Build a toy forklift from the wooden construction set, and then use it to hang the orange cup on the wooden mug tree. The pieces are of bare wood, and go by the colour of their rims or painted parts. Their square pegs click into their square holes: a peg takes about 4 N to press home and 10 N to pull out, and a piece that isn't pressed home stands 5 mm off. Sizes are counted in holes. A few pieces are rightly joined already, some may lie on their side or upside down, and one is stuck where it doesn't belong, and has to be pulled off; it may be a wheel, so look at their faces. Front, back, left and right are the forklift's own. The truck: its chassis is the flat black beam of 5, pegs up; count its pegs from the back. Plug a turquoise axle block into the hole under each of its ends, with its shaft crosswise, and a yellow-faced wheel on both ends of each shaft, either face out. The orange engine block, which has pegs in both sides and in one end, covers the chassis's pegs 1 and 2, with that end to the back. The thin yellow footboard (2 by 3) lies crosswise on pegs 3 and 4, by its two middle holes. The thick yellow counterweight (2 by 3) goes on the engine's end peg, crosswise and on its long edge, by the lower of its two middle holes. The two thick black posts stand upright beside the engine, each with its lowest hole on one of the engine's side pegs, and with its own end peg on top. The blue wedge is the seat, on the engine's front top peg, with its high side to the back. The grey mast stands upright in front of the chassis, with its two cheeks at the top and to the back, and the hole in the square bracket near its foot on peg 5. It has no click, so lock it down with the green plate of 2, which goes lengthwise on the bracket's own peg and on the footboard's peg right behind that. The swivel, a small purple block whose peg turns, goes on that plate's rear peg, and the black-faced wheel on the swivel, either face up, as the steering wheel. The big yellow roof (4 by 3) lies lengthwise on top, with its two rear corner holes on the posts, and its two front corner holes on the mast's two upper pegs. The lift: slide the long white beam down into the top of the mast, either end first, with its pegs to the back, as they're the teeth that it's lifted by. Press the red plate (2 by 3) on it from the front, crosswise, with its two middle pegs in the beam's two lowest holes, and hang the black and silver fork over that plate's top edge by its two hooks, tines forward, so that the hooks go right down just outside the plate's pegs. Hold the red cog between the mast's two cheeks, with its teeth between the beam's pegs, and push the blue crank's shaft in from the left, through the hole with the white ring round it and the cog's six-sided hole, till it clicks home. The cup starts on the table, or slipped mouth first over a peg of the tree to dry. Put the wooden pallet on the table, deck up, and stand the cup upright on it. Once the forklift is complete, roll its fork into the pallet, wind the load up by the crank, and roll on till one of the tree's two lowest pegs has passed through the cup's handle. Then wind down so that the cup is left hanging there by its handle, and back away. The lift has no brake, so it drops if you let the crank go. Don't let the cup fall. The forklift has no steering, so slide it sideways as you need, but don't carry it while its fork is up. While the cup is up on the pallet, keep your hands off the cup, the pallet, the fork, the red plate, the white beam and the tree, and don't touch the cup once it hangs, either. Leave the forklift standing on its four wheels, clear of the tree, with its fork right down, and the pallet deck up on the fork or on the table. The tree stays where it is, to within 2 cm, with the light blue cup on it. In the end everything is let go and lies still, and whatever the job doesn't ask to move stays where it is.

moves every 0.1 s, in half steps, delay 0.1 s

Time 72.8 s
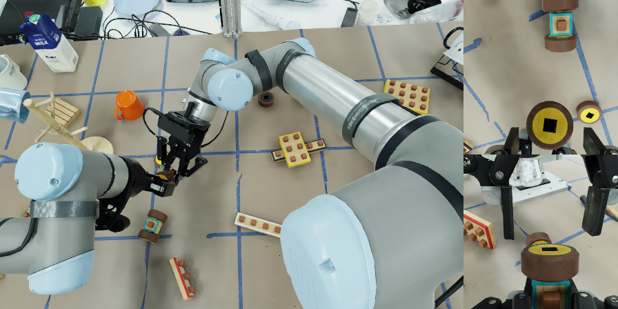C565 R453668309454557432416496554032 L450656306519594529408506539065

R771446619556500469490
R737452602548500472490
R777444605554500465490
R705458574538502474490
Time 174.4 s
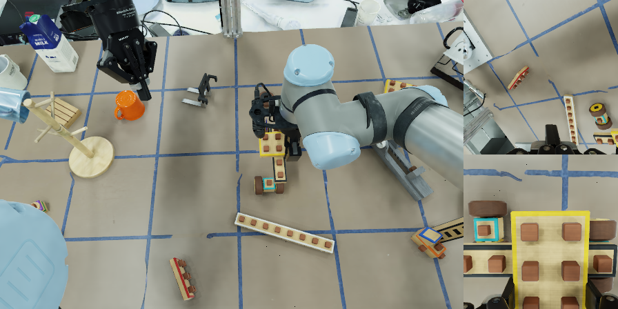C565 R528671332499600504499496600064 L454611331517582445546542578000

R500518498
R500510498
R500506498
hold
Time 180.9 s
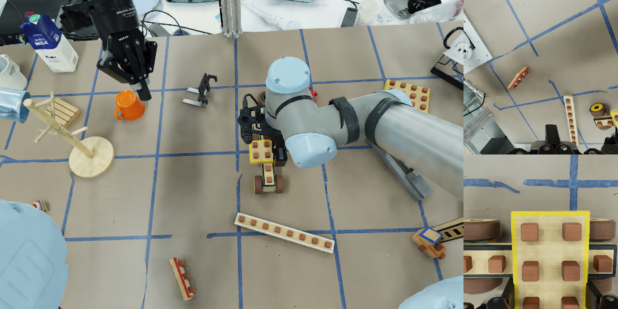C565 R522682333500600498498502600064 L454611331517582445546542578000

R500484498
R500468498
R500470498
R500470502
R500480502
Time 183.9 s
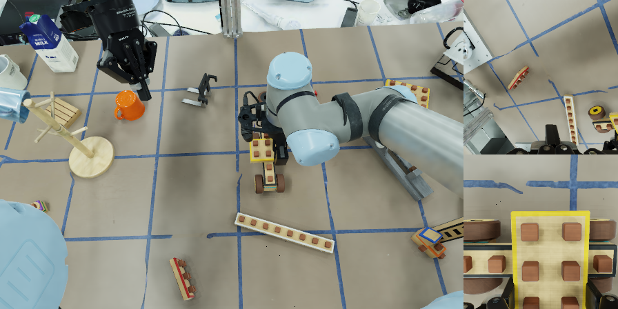C565 R522679333500600498498502600064 L454611331517582445546542578000

R500510500
R500510500
R500510500
R500510500
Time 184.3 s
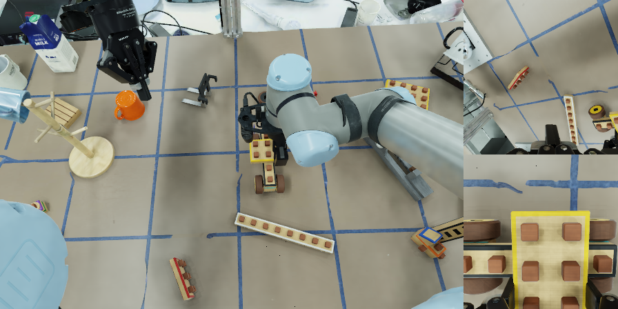C565 R522680333500600498498502600064 L454611331517582445546542578000

R500508500
R500508500
R500508500
R500508500
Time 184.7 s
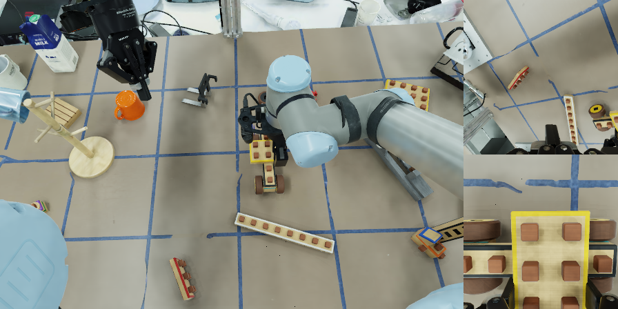C565 R522681333500600498498502600064 L454611331517582445546542578000

R500510500
R500510500
R500510500
R500510500
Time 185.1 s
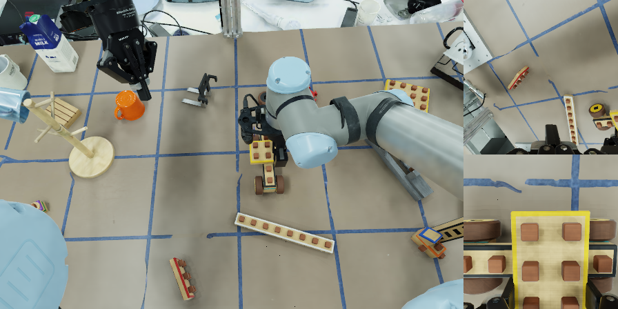C565 R522682333500600498498502600064 L454611331517582445546542578000

R500506500
R500500500
hold
R500498500
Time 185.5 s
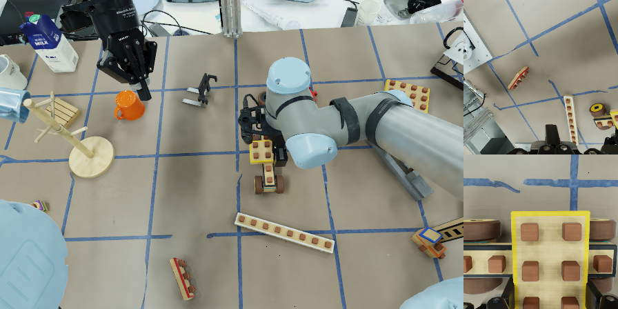C565 R522682333500600499498501600064 L454611331517582445546542578000

R500496500
R500494500
R500496502
R498496502
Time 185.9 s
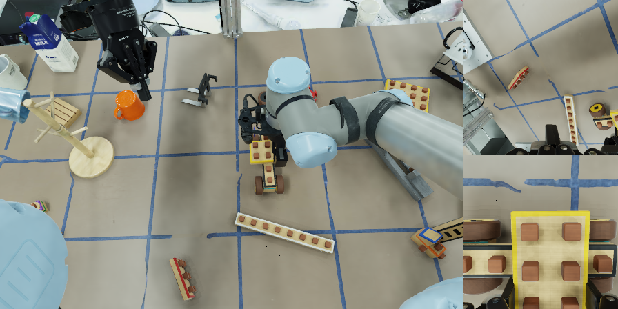C565 R522682333500600498498502600064 L454611331517582445546542578000

R498496502
R498496502
hold
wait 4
R500500500502500500514
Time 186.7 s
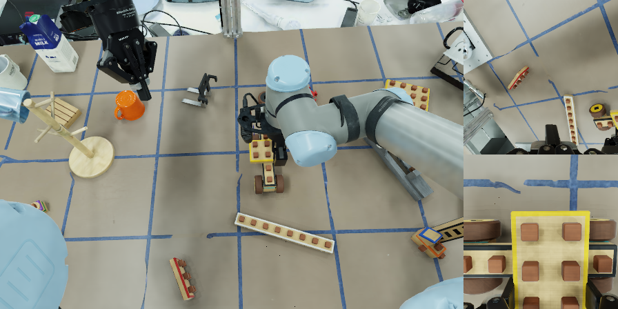C565 R522682333500600498498502600064 L454611331517582445546542578000

R500500500502500500512
R502500500502500500512
R502502498500500500512
R502502498500500500512
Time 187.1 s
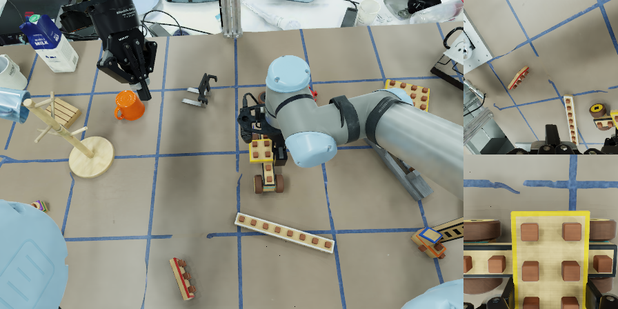C565 R522682333500600499498501600070 L454611331517582445546542578000

hold
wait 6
R500470502
R500440502
R498410502
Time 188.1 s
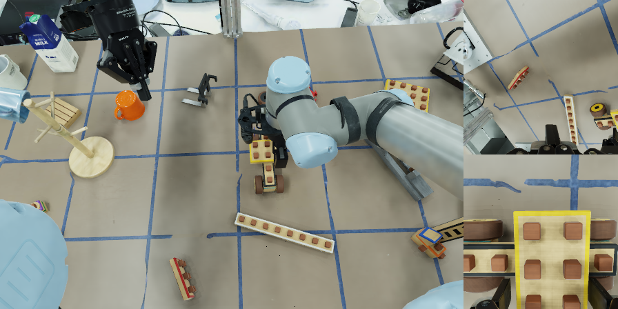C565 R522681333500600498498502600076 L454611331517582445546542578000

R498392502
R498382502
R498378500
R498404500
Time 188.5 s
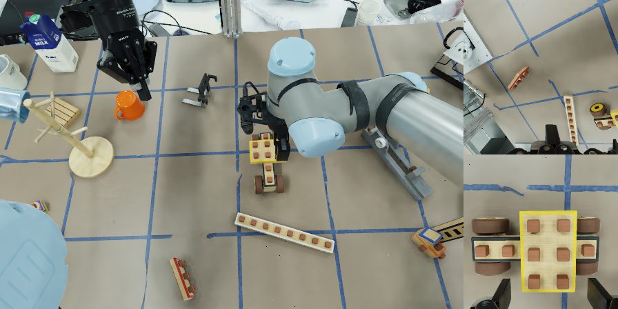C565 R522669333500600498498502600076 L454611331517582445546542578000

R498434500
R498462500
R498480500
R498490500
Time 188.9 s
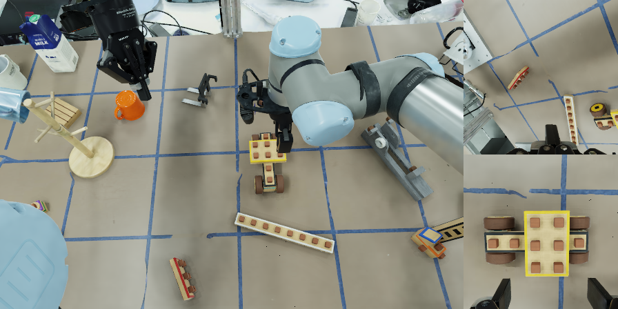C565 R522660333500600498498502600076 L454611331517582445546542578000

R498496500
hold
hold
hold
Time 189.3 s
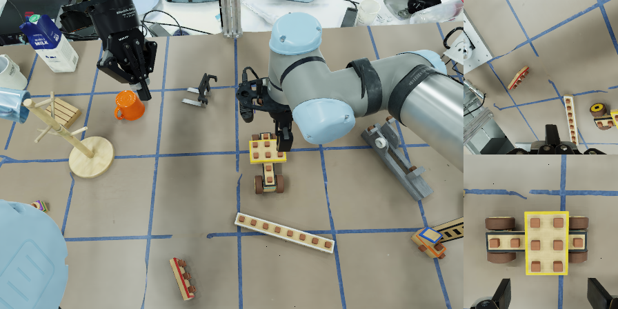C565 R522659333500600499498501600076 L454611331517582445546542578000

hold
L482508520504500498500
L433526577510498492500
L352552652522496484500
L359550641520496484500
L278572692530494480500
L319558646524494486500
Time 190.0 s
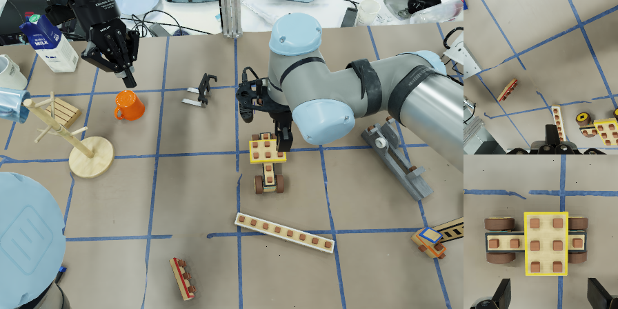C565 R522659333500600499498501600076 L442616343521585451547535581000

L236580679534492484500
L287564634526494488500
L210586653534494488500
L271566612526496490500
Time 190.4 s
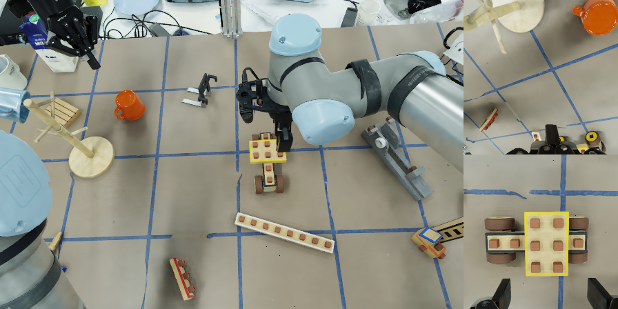C565 R522659333500600499498501600076 L415624363528588462547522586000

L213582615532496492500
L279562580524496494500
L257568572526496496500
L289558552522498498500
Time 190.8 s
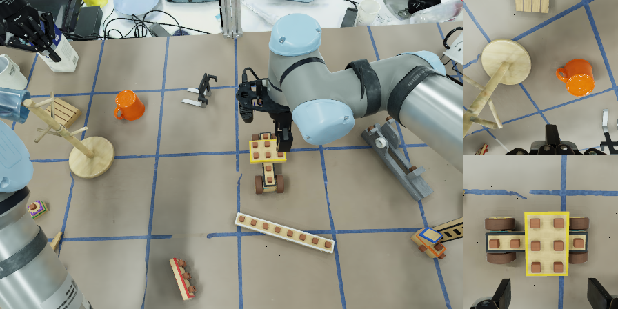C565 R522659333500600498498502600076 L385632377532591473546510588000

L342544536516498500500
L396530521512498500500
L442518511506500500500
L472510506
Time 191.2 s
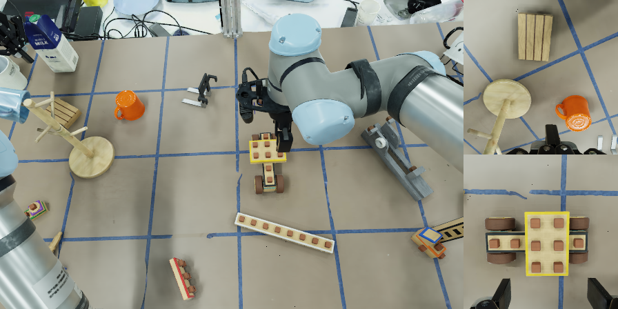C565 R522659333500600498498502600076 L364638382533592481545503589000

L486506502
L492504502
L496502500
hold
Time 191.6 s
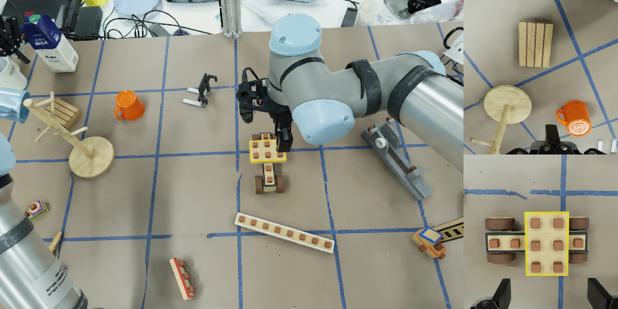C565 R522659333500600498498502600076 L362639382533593481545502589000

hold
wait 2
L484556506498502496500
L450684513494508486500
L422808507490514476500
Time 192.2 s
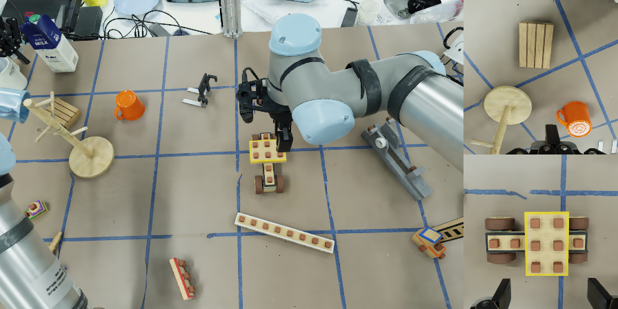C565 R522659333500600498498501600076 L361641382533592481546502589000

L430784503490512478500
L448718497492510482500
L460690488494508484500
L476626488496504490500
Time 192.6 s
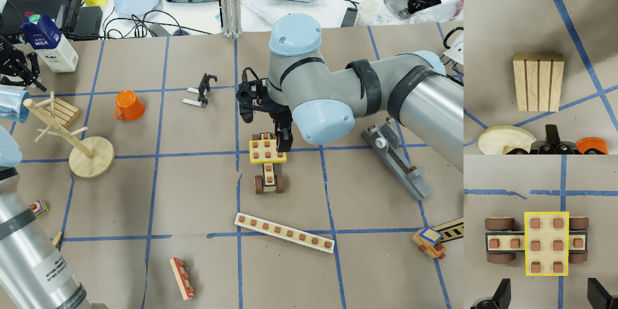C565 R522659333500600499498501600076 L353672383540588476550501587000

L484588492498502492500
L490552494
L496528496
L498514498
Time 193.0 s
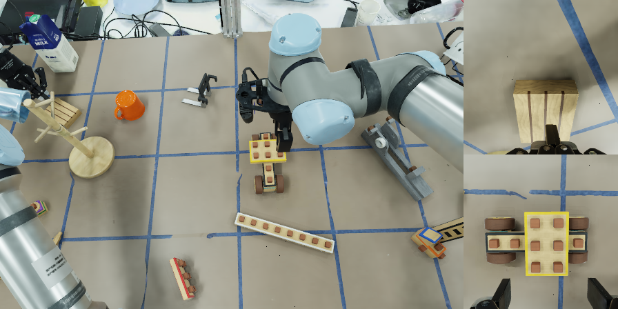C565 R522659333500600499498501600076 L351684382543587474551500586000

L500508498
hold
hold
hold
